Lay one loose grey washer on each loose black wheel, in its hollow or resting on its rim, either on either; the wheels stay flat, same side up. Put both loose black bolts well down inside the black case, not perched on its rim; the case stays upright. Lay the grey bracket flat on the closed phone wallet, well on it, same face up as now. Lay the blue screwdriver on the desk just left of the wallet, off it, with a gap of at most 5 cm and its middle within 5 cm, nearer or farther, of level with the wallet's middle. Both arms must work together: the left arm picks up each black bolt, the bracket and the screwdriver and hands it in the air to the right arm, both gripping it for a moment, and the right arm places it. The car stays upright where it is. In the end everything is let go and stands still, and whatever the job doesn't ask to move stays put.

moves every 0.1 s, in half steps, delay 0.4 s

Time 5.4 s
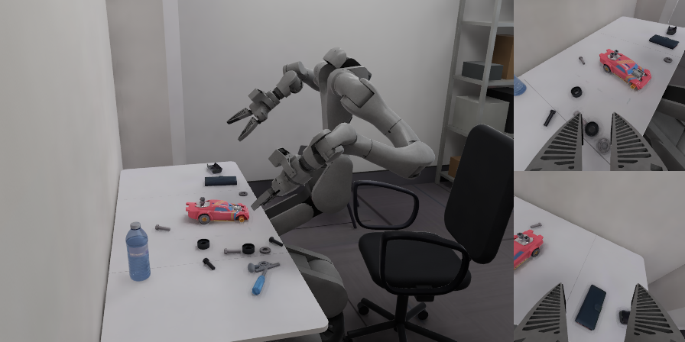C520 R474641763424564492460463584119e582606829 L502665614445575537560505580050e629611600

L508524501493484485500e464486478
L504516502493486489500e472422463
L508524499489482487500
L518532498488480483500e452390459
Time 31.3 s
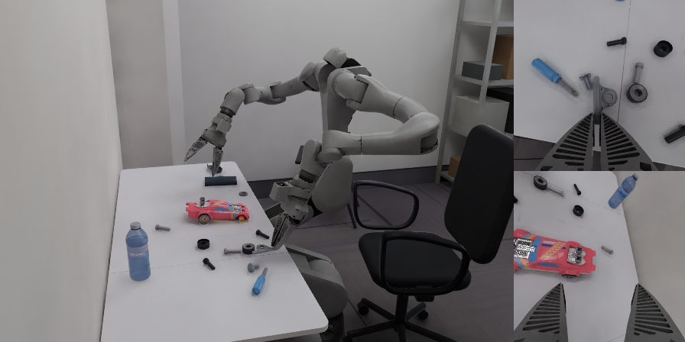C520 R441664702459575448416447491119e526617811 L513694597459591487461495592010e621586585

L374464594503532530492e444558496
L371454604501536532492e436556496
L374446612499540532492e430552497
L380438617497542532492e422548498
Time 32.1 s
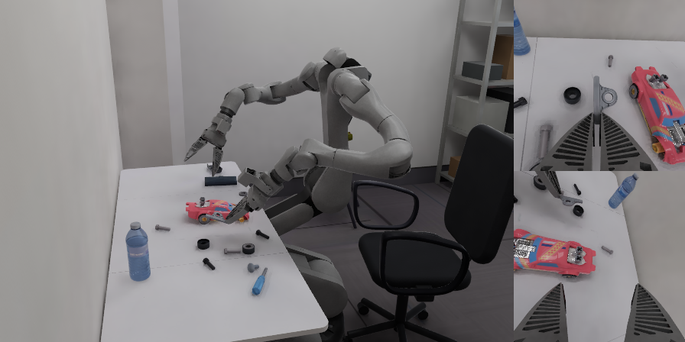C520 R441664702459575448416447491119e526617811 L471687637432571519509483598010e603607584

L437440602479548528492e403504500
L449448591475548526492e405494501
L458456578472546523492e405484503
L462462560470542521492e411476501
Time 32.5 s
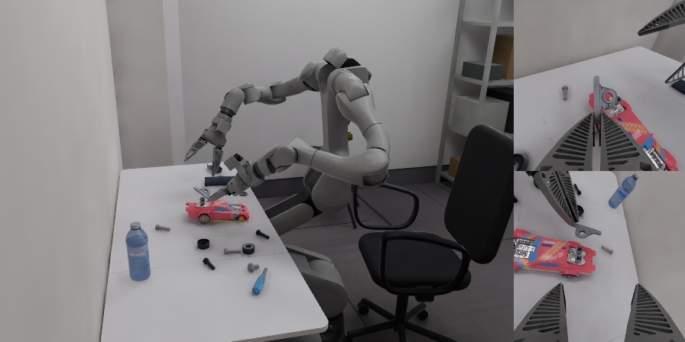C520 R441664702459575448416447491119e526617811 L456677665430559540545494589009e585614585

L466472541468538521492e417470502
L468478523466534519492e425464503
L471482509464532517492e429460503
L471484493464528515492e436456502
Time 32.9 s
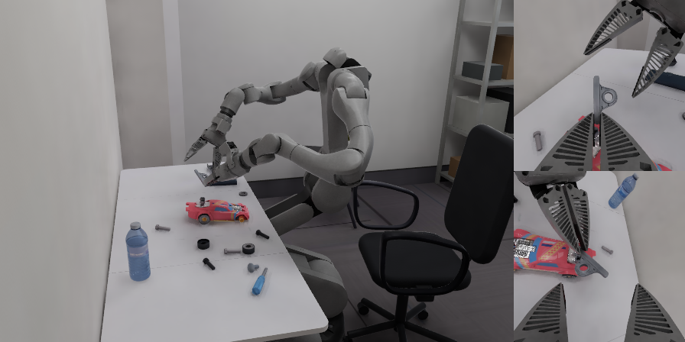C520 R441664702459575448416447491119e526617811 L449671685438557553573516567009e566613585

L470488481465524513492e445454503
L469488471467518511492e451456503
L467486465469514511492e460458502
L470488461471512509492e468462501
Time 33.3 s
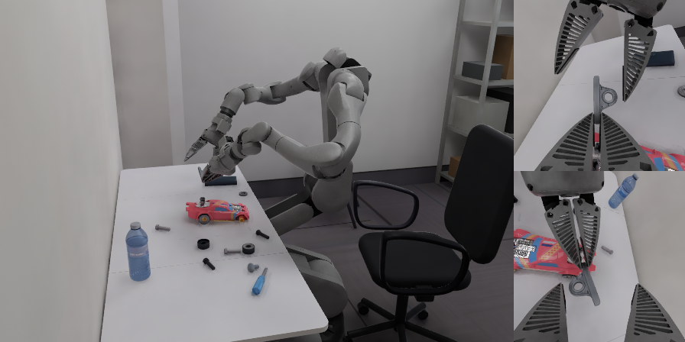C520 R441664702459575448416447491119e526617811 L447671691446565554584537540009e552607586

L474488461477508508492e476466502
L477488466481506506492e482472500
L481490472485504505492e486480501
L486492480492502503492e492488501
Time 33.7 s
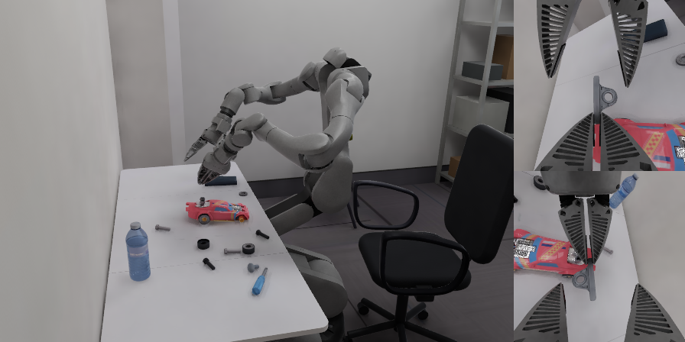C520 R441664702459575448416447491119e526617811 L443671687449573546586548518009e543599587

L491496489e496494500
L495500493
L496500496
L498500496
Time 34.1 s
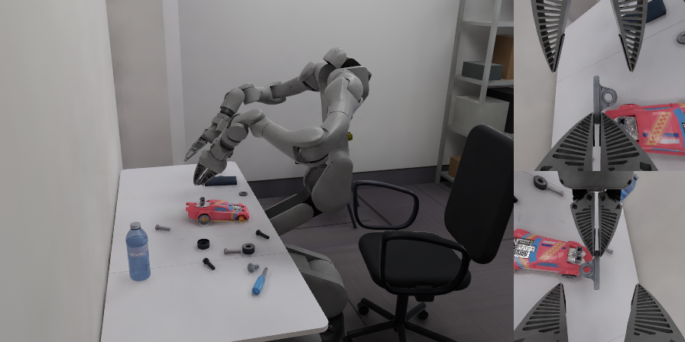C520 R441664702459575448416447491119e526617811 L441670682449576539585553508009e539594587

L498500496
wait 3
L505488509e496498502
L516468524e487496505
L519460530e485494507
L510474519e492496503
L503490508
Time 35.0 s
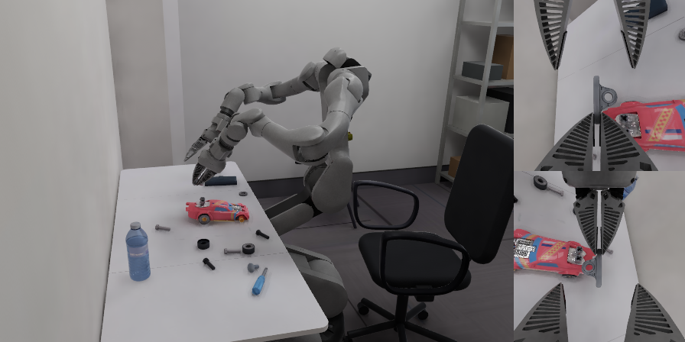C520 R441664702459575448416447491119e526617811 L440669681448577538584553508009e539594587

L502498504
L504498504
L504498502
L502498502
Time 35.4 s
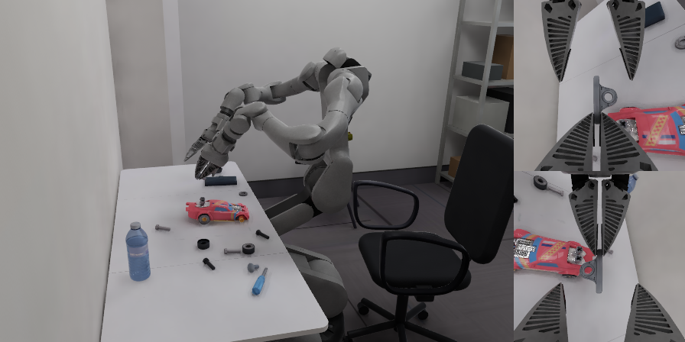C520 R441664702459575448416447491119e526617811 L442665684448577538584553507009e537593588

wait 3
R500500500500500500460
R500500500500500500460
R500500500500500500460
R500500500500500500460
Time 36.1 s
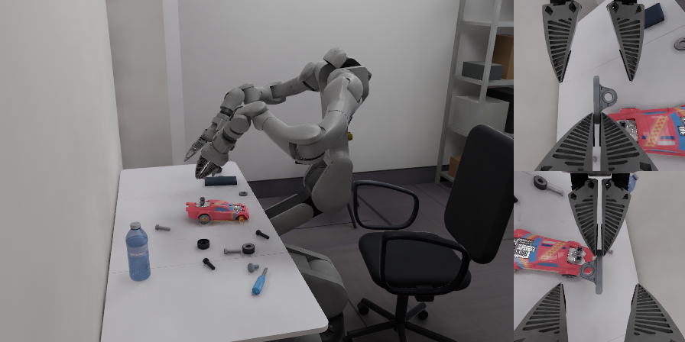C520 R441664702459575448416447491119e526617811 L442664685448576538584553507009e537593588

R500500500500500500460
R500500500500500500460
R500500500500500500475
R500500500500500500492
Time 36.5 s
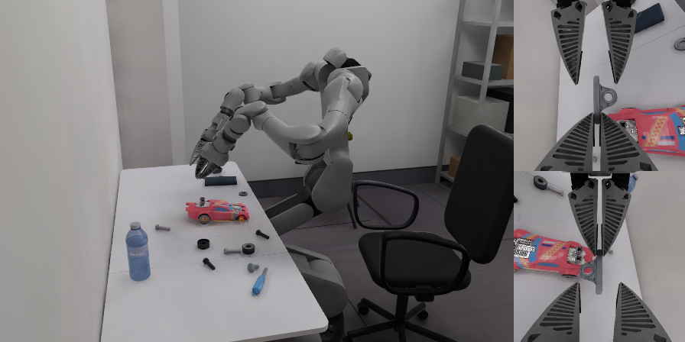C520 R441664702459575448416447491053e526617811 L442664685448576538584553507009e537593588

R500500500500500500492
R500500500500500500492
hold
hold
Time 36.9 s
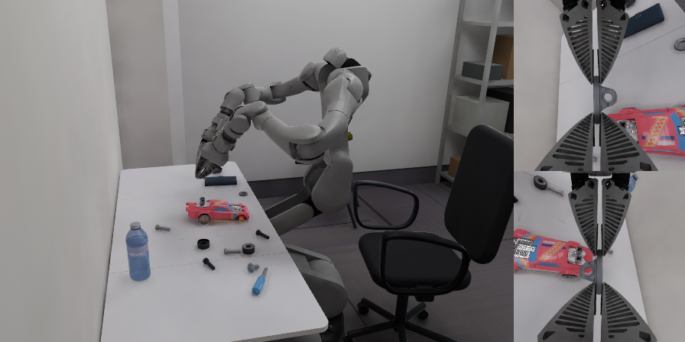C520 R441664702459575448416447491010e526617811 L442664685448576538584553507009e537593588

hold
hold
L500500500500500500518
L500500500500500500518
L500500500500500500515
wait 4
L515480489
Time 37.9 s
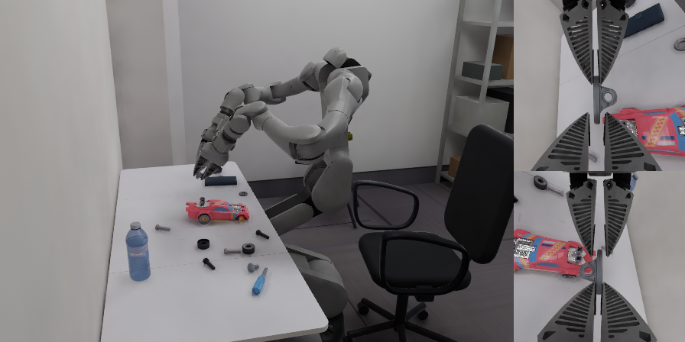C520 R441664702459575448416447491010e526617811 L442664685448576538584553507025e537592587

L528460481
L526460482500500500505
L515470487498500500505
L507484495
L502492498
hold
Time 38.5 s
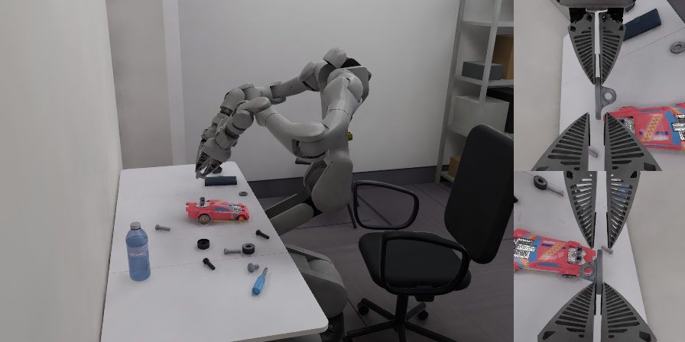C520 R441664702459575448416447491010e526617811 L445659683448576539584553508026e540590586

hold
hold
hold
hold
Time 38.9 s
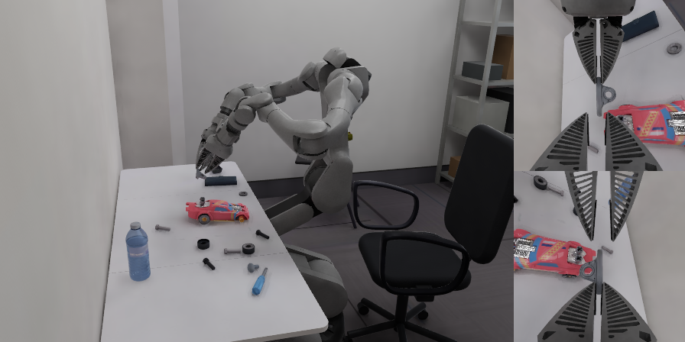C520 R441664702459575448416447491010e526617811 L447656682448577538584553507029e541588585

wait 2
L499508494500498498500e500500500
L495530473497496492500e498492500
L490560441494490481500e494484499
L485576406490486475500e492474499
L484586376489482471500e492466497
L489586348487476469500e494460497
L494578322489470467500e494456497
L503566307491466467500e498456496
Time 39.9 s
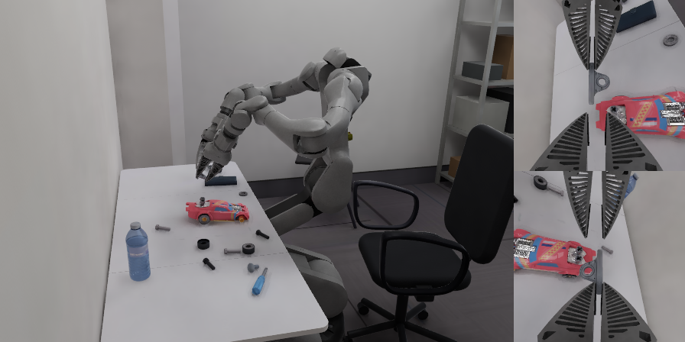C520 R441664702459575448416447491010e526617811 L447665674455583534589545510029e540586584

L508548298491462471500e502456496
L518532303492462475500e505460494
L525516316496464480500e509464495
L529506332498466484500e511468495
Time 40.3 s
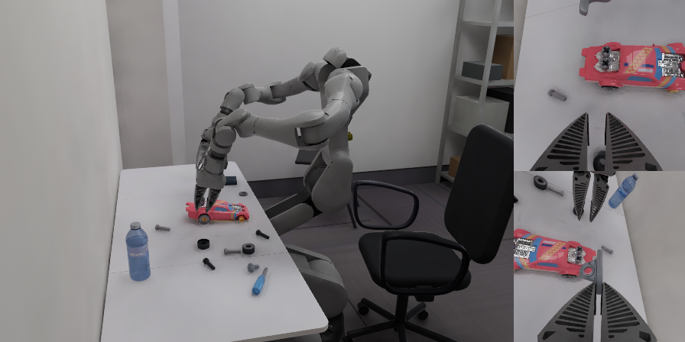C520 R441664702459575448416447491010e526617811 L449686643474594521595521523029e539579584

L526498360497470488500e509474495
L521492396499476494500e508480497
L512492439500486498500e506486497
L499492472e502494498
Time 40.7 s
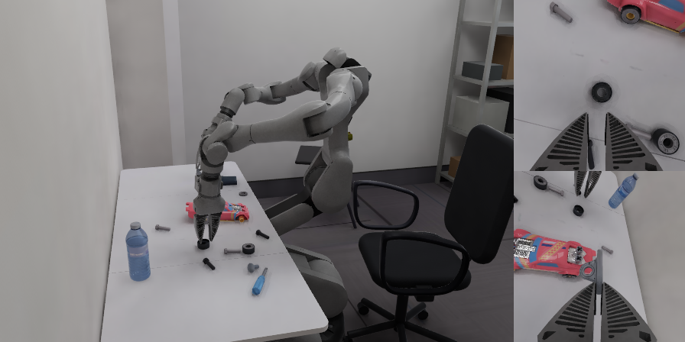C520 R441664702459575448416447491010e526617811 L457695605489599512589504546029e540572583

L495496491
hold
hold
hold
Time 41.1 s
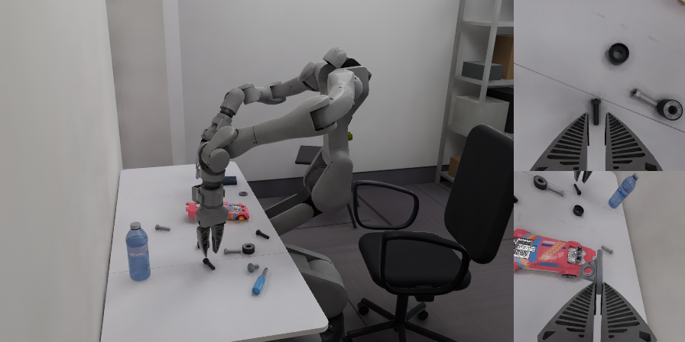C520 R441664702459575448416447491010e526617811 L461694588493599510581500558029e541569583

hold
R500500498498502500492e502502500
R502500496494504497492e508506501
R505502492488506495492e514510503
R505504492482510494492e522514504
R505506492479514492492e529518507
